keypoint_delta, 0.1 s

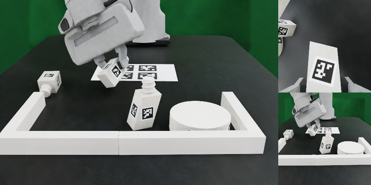R -52 208 630, 39 88 -27, -72 47 51, 33. Camera 261, 0 39 92, 100 0 0

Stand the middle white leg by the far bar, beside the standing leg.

R491503484505493499530488497
